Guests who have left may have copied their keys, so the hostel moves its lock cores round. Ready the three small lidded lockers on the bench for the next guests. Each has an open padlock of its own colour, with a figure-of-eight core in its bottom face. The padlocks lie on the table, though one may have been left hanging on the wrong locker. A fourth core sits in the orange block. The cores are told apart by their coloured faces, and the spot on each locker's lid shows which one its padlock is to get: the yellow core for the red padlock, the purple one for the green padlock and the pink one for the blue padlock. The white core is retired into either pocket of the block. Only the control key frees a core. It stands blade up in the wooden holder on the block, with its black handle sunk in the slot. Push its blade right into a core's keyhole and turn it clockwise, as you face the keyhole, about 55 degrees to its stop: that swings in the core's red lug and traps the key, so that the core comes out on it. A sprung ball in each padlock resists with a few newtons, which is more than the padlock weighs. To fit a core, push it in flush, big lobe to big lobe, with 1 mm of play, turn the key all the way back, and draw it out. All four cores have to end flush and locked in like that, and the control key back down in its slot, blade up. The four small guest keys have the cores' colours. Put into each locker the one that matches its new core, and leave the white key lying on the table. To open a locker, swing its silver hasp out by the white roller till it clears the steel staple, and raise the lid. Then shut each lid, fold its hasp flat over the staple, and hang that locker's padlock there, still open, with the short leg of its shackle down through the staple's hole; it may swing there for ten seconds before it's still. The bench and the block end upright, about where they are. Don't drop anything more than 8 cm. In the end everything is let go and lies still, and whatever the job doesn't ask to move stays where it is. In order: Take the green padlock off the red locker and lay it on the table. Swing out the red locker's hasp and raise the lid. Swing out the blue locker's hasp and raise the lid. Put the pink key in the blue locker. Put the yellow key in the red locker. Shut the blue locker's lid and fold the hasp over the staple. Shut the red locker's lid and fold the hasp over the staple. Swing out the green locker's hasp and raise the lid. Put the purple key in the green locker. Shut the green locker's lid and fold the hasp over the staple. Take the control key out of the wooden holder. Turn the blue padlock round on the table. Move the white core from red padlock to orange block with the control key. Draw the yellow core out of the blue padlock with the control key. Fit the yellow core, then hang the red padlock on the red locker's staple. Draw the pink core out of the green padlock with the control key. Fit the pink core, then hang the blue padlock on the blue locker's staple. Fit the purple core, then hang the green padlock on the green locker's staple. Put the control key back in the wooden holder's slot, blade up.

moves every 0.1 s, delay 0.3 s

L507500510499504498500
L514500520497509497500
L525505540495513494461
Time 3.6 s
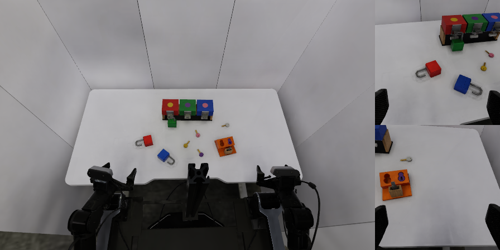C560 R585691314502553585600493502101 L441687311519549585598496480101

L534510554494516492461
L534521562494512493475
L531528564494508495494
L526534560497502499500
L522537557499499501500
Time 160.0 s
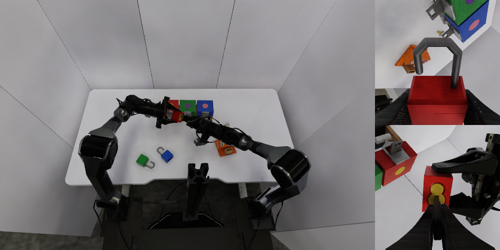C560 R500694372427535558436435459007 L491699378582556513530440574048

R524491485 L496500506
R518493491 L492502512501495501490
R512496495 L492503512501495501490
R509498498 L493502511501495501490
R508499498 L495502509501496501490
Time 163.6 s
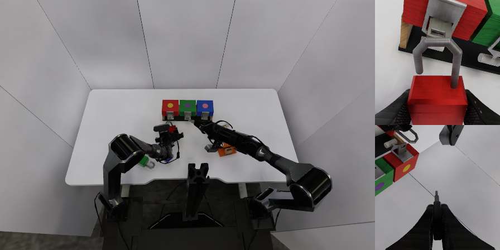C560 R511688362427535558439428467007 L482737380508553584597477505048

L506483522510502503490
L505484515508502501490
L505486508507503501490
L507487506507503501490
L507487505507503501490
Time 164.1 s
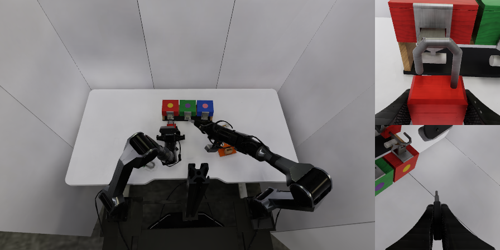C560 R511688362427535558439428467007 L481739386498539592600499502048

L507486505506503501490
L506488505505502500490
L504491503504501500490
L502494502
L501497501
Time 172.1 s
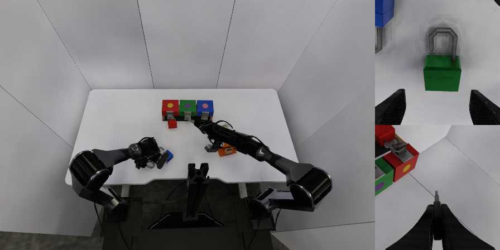C560 R511688362427535558439428467007 L451734339472594518454503411065

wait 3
L497509501
L495518502
L494527503
L495531505
L496529506
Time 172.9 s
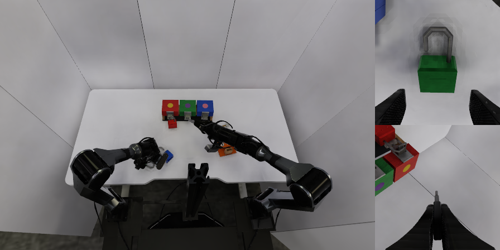C560 R511688362427535558439428467007 L449736338469594516455501411065

L497526506
L499516504
L501508503
L502502502
L502501501
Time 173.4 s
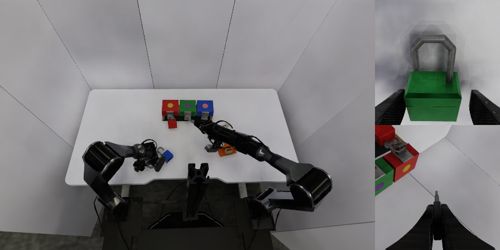C560 R511688362427535558439428467007 L446748339469594516455500411065

hold
hold
L501500501500500499460
L501500501500500500460
L501500500499500500460
L500500500499500500460
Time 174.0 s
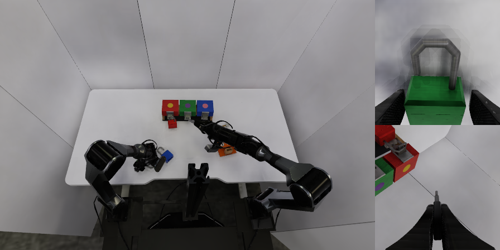C560 R511688362427535558439428467007 L446749340470594517455501411058

L500500500500501500460
L500500500500500500460
L501488500
L501477500
L506471503499491497490
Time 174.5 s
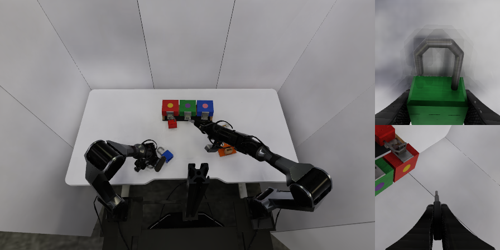C560 R511688362427535558439428467007 L446749340470594517455502411048

L511471507500480494490
L518476510498465489490
L522481511496455485490
L524482511494448483490
L526483511492447482490
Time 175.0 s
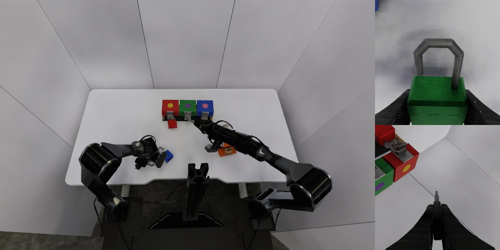C560 R511688362427535558439428467007 L448743340471595513461501408048

L527479512491447481490
L528476514490447480490
L529472517489448479490
L530468519488448478490
L532464521488449477490
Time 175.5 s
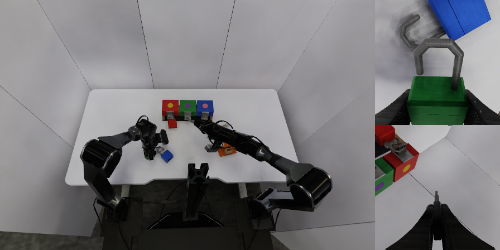C560 R511688362427535558439428467007 L457736346495599490534493406048

L534461523487449477490
L536459525486450477490
L536458527484450476490
L537456528482451476490
L538455529480451476490
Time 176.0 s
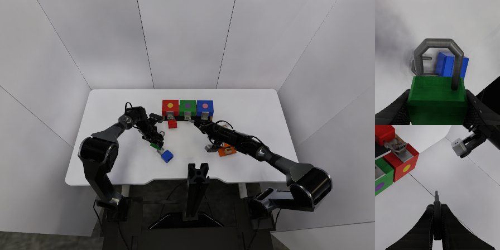C560 R511688362427535558439428467007 L468726355533593485581464455048

L538455529477453476490
L537455530475454475490
R494502504500500499494 L535456530474457475490
R489504507501499499494 L533456530474460476490
R485505511 L526462525479469480490
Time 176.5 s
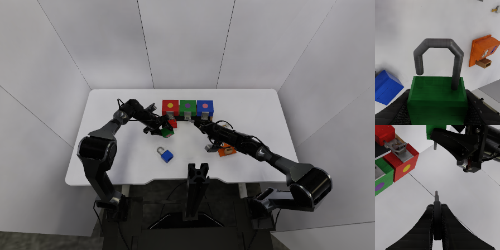C560 R511688362427535558439428467007 L480714365562578495577439519048

R482506513 L520468520484477484490
R486503509 L513476513492487490490
R490500505 L509481507497494494490
R493498503 L507484504501498496490
R494497502 L507485502502499496490
